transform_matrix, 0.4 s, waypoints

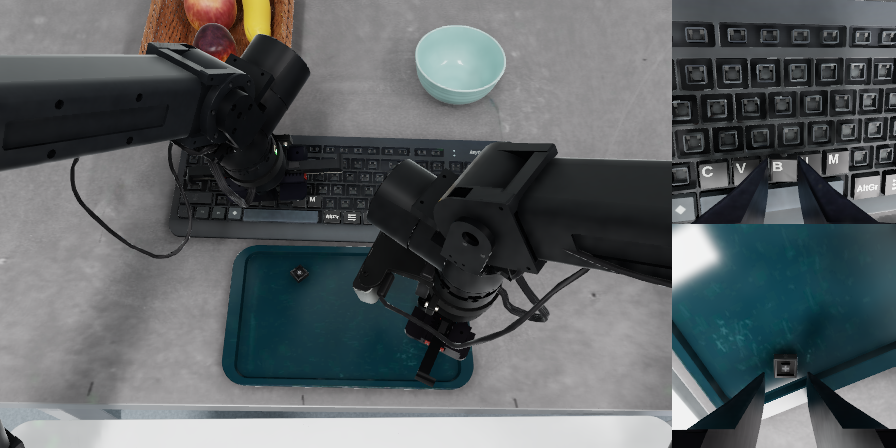R 168 -110 41, 1 -1 -100, 89 -46 1, 24. L 337 67 32, 23 -19 -96, -7 -98 17, 14. Camera -33 5 623, 48 0 -87, -1 -100 0
right matrix: 0.456 0.890 0.006 0.168 0.890 -0.456 -0.007 -0.110 -0.003 0.009 -1.000 0.041; gripper: 0.024
left matrix: 0.972 -0.067 0.226 0.337 -0.025 -0.982 -0.185 0.067 0.234 0.174 -0.956 0.032; gripper: 0.014

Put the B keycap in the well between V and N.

right matrix: 0.440 0.898 0.005 0.167 0.898 -0.440 -0.008 -0.111 -0.005 0.008 -1.000 0.027; gripper: 0.023
left matrix: 0.970 -0.074 0.231 0.336 -0.030 -0.982 -0.186 0.068 0.241 0.173 -0.955 0.030; gripper: 0.008
